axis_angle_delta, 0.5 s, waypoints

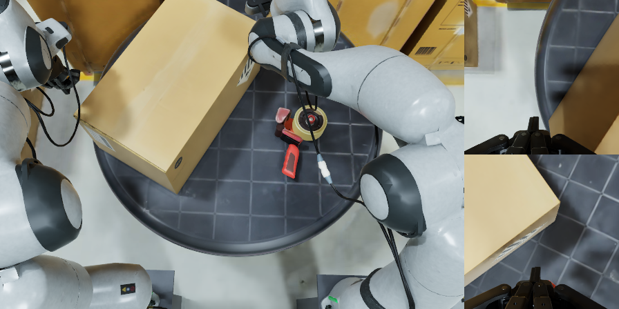R 629 -61 217, 12 11 -99, 41 -91 -5, 0. L 514 473 216, 7 -2 -100, 4 -100 2, 0. Camera -15 32 1179, 35 0 -94, 3 -100 1

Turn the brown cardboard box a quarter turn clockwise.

right position: 14.5 0.0 -0.5; rotation: -0.21 -0.97 0.09 7.3; gripper: 0.0
left position: -14.6 -2.1 -0.3; rotation: 0.25 0.82 -0.52 4.7; gripper: 0.0
